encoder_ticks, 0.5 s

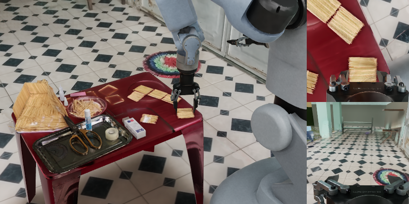R joints -75 81 33 115 7 -24 -6, 537 -232 124, 95 11 -29, 12 -99 2, 103. L joints 123 64 -50 -118 -142 18 -23, 321 192 11, 0 0 -100, -46 -89 1, 62. Camera -577 893 793, 71 -45 -55, -53 -85 0
1195,2967,2427,3352,2132,1770,1977,103,3443,2775,1484,710,432,2248,1786,62

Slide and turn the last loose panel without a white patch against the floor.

1195,2967,2427,3352,2132,1770,1977,103,3427,2773,1526,786,682,2336,1954,59
